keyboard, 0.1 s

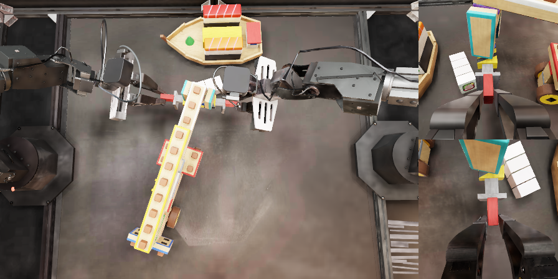R 66 600 165, -50 86 6, 8 -2 100, 12. L -114 600 182, 86 50 -10, -12 0 -99, 11. Camera 697, 0 99 13, 100 0 0

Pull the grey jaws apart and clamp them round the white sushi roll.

R> d1 w11 q3 x7 L> d2 w2 q3 x6
